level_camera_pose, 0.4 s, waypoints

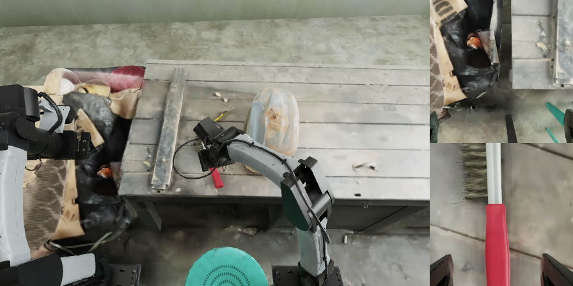R 15 764 447, -10 94 32, 95 0 30, 67. L -366 550 357, -2 89 45, 100 1 3, 98. Camera 846, 2 82 57, 100 -2 0
R504691362490594532595500530067 L409638339498589545600501503098

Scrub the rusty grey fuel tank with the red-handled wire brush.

R503700361490595531595500531066
